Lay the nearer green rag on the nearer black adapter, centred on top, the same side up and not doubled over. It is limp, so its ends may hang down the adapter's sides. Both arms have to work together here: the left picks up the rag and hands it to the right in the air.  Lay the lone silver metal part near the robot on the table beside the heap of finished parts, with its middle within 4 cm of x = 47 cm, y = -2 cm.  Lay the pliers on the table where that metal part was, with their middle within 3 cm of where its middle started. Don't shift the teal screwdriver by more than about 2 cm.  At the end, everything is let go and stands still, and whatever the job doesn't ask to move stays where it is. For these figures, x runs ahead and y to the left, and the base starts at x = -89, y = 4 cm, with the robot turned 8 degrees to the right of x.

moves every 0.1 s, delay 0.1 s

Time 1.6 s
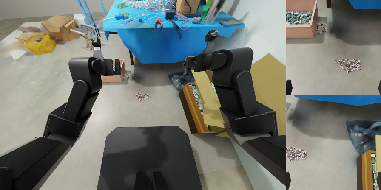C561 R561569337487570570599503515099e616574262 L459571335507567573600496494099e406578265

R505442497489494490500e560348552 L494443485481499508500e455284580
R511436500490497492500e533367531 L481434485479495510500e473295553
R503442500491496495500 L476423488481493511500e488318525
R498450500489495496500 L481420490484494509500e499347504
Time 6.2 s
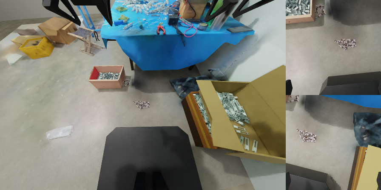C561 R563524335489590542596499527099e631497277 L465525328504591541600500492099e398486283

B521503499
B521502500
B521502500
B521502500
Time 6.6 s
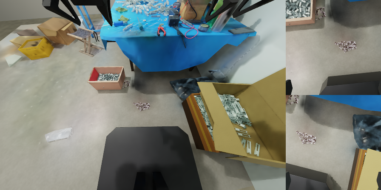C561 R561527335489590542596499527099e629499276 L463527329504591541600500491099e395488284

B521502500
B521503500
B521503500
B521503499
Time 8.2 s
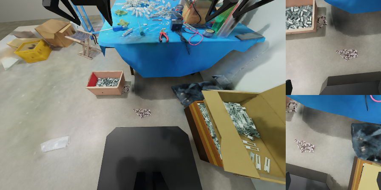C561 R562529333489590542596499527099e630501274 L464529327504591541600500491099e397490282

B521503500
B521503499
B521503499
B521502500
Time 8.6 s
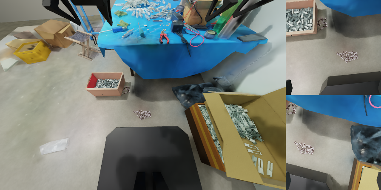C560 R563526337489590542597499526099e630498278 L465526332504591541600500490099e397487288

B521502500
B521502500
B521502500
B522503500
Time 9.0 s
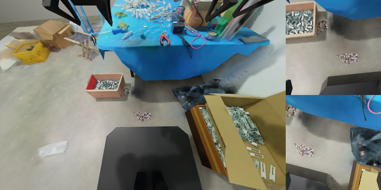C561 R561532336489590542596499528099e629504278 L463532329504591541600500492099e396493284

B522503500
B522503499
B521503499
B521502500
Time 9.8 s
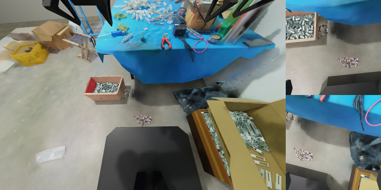C561 R561529337489590542596499527099e629501278 L463529331504591541600500491099e396490286

B521503500
B521503500
B521502499
B521502499
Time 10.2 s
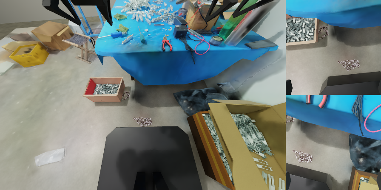C562 R559526340489590542596499527099e627499282 L461527334504591541600500491099e394488289

B521502500
B521503500
B521503500
B522503500
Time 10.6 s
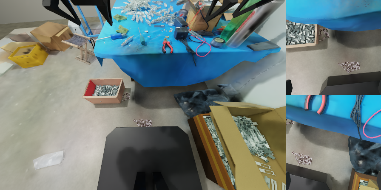C561 R562528334489590542597499526099e630500275 L464528329504591541600500491099e397489284

B522503500
B522502499
B521502499
B521502500
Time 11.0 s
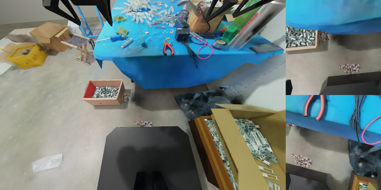C561 R561527336489590542596499527099e629499278 L463527330504591541600500492099e396488285

B521502500
B521503500
B521503500
B521503500
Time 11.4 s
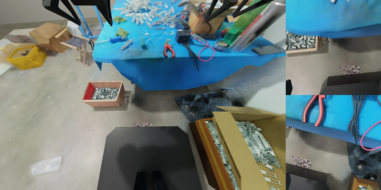C561 R562527338489590542596499528099e630499280 L464527331504591541600500492099e397488285

B521503500
B521502499
B521502499
B521502500
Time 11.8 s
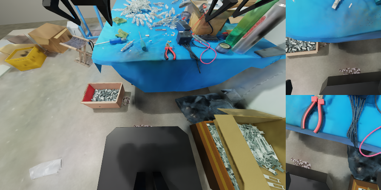C561 R560526335489590542597499526099e627498276 L462526330504591541600500491099e394487285

B521503500
B522503500
B522503499
B522503499
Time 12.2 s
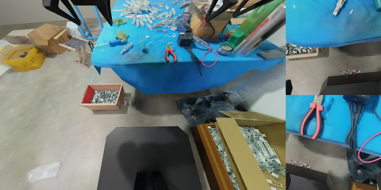C561 R559529336488590542596499528099e628502278 L461529328503591541600500493099e395490282

B521502500
B521502500
B521502500
B521503499
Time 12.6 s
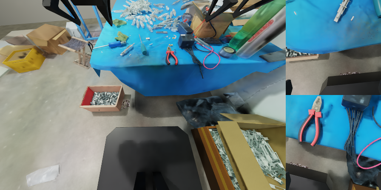C562 R564527334489590542596499527099e632499276 L466527328504591541600500491099e399488284

B521503500
B521503500
B521503500
B521502499
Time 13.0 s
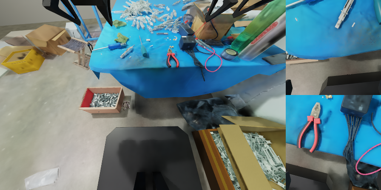C561 R561527336489590542596499527099e630500278 L464528330504591541600500491099e396489285

B521502500
B521502500
B521503499
B521503499
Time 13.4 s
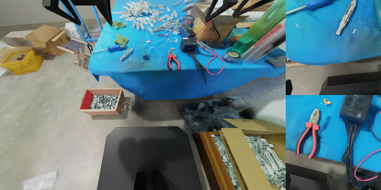C561 R564525333489590542596499527099e632497275 L466525328504591541600500491099e399486283

B521503500
B522503500
B522502500
B522502500
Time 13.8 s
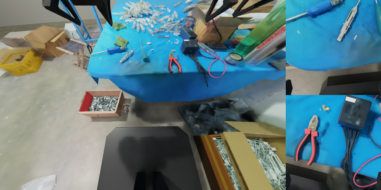C561 R558528334489590542596499527099e626500276 L460528328504591541600500492099e393489282

B521502500
B521502500
B521503499
B521503499
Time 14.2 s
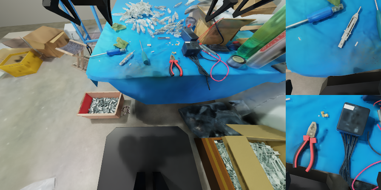C561 R560527337489590542596499528099e628499279 L462527330504591541600500492099e395488284

B521503500
B521503500
B521503500
B521502500
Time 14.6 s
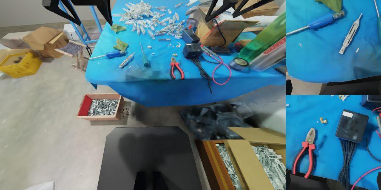C561 R564528337489590542596499528099e633501279 L466529330504591541600500492099e400490285

B521502499
B516502500
B512502500
B507502500
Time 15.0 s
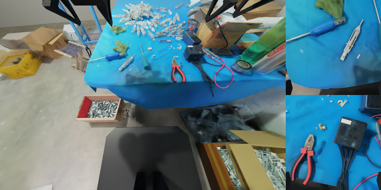C561 R561530336489590542596499527099e629502277 L464530330504591541600500491099e396491285

hold
hold
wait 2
R498500501502498501500 L499501503
R496500502503497502500 L499502506500499500500
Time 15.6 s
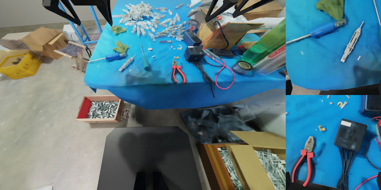C561 R559527334489590543596499527099e628500275 L462528328504591541600500490099e395489283

R492503503506493504495 L498507515500496500500
R489505505509489506495e508504490 L499512523500495500500e507498506
R490508504509488507493e510505486 L499519529499494500491e510500510
R494505504511489505500 L496518533500493501491
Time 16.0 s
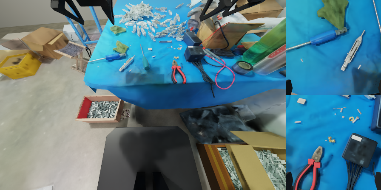C561 R554528337475583551591502541093e629503273 L462531336502591542600500496095e397489285

R495503502507494504500 L497512523500495500495
R493508500505493504495 L497518523498495500495
R489505503509489505495 L497518528500494500495e511503510
R495505501505493504500 L498515523499495500500e510499508
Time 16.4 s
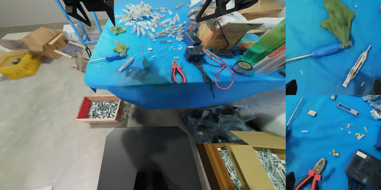C561 R550528339462573557584501554086e632506271 L461535347500589545600499502085e400490289

R497506503505494504500 L496514522499495501495
R491502506510490506500 L497513530501494500495
R497506504506494504500 L498515523499495500500
R500506507505495504492 L498519522499495500495
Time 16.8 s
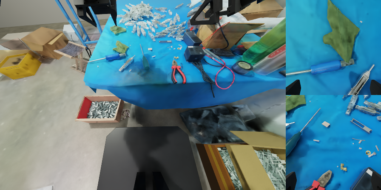C561 R546531340451565558577501564086e633510269 L460540355497590544600499508079e404492293

R495502509510491506492 L496517529500494500495
R499505508506495504495 L497516522499495500500
R501507507505496503500 L497517523499495500495
R495502508510492505500 L497517528500494500495
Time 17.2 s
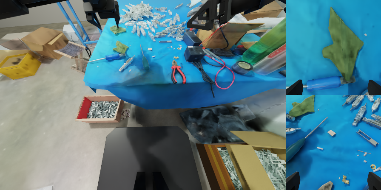C561 R542530342439554558568497573077e634513269 L460544364495589545599499513072e408496297

R499506507506495504500 L497516523500494500500
R500507509505495504491 L497518523499495500495
R495503509510491505491 L496516529500494500495
R499506509506495504495 L496514523500494500500
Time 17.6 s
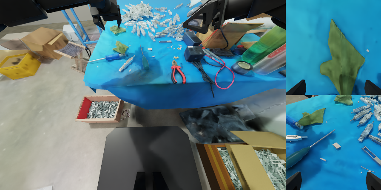C561 R538531343428542555557491581068e634516269 L459548375491589545598500520064e413499301

R497507509505495504500 L497517522500495500495
R491503508510491505500 L496517528501494500495
R494505508506494504500 L497516522499494499500
R493506508504494504492 L498518518499496499500
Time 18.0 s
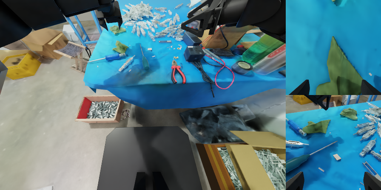C561 R536533346421532552550486585068e633519270 L458554384487588545597501526059e420503305

R492503507507493504492 L496515518500496499500
R493505509506494503495e493514510 L496516518500496499500
R495504506503496502500e495512507 L498513511
R496502507503497504500 L497511508
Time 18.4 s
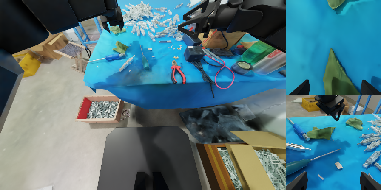C561 R534534347415525546543481588060e631522273 L457559390486588545596501528059e424506307

R495502505505495503500 L497510508
R494504505504496502500 L499512507499498499500
R495503505503497502500 L500512505
R495502504503497502500 L500510505
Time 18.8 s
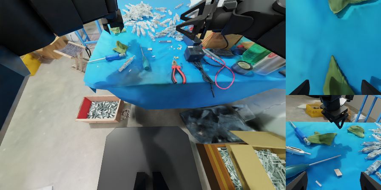C561 R532534348411519542538477590060e630524275 L456561392486588545596501529059e426508308

R497502504502498502500 L499508504
R496503504502497502495 L499508503
R496503503503497502495 L500509503
R496503504 L501509502
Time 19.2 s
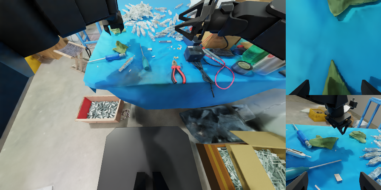C561 R531534349409514539535474590055e629525276 L456563394486588545595501530059e427509309

R497503502 L501507501
R498501501 L501505500
R498501501 L501504500
R498501501 L501504499
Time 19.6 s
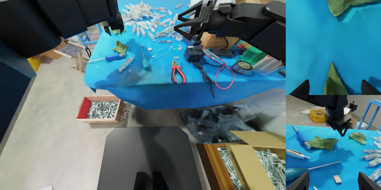C561 R531535349409514539535474590055e629526277 L456564394485588545595501530059e428510309

L501504499
L501503499
hold
hold
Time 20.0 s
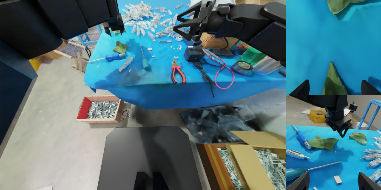C561 R530535350409514539535474590055e628527277 L456565394486589544595500530059e428511309

hold
L500503500
L499505500500499500500
L498508499
L499508500500498500500
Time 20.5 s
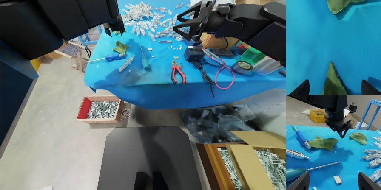C561 R530535350409514539535474590055e628527277 L456567394486588545595500530059e428512309

L498507500
L499507500
L498507500
L498507500500498500500
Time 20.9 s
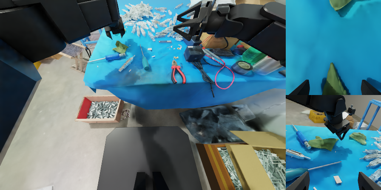C561 R530535350409514539535474590055e628527277 L455570394485588545595500532059e428514309

L497507500
L499507500
L499505500
L499505500
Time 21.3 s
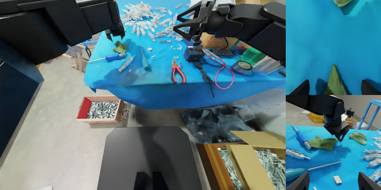C561 R530535350409514539535474590055e628527277 L455572394484588544594500533059e428516309

L499506500
L499506500
L500507500
L500506500
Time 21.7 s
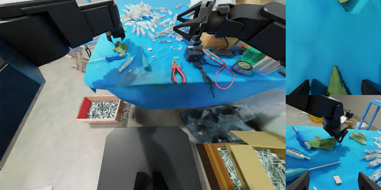C561 R530535350409514539535474590055e628527277 L454575394484588544594500533059e428517309

L500505500
L500506500
L500509500
L500500500
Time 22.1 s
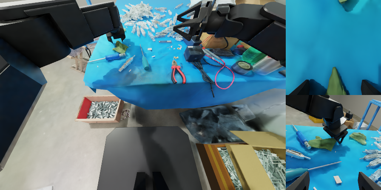C561 R530535350409514539535474590055e628527277 L455575395485588545594499533059e428518309

L500500500500500500500
L500499500
hold
L500500499500500500460
L500500499500500500460
